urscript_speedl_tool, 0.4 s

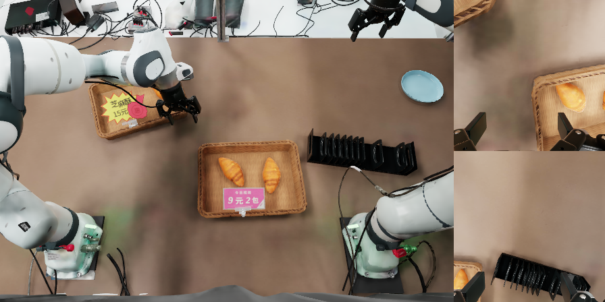R 449 666 723, 2 100 -4, 99 -2 16, 88. L -157 891 543, 20 93 -31, 97 -22 -4, 88. Camera 1075, 0 90 43, 100 0 0

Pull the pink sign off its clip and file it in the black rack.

speedl(in_tool([0.000, 0.000, 0.000, 0.00, 0.00, 0.00]), a=5) # right
rq_move(1) # right
speedl(in_tool([-0.131, 0.032, 0.196, 0.04, -0.08, -0.21]), a=5) # left
rq_move(1) # left
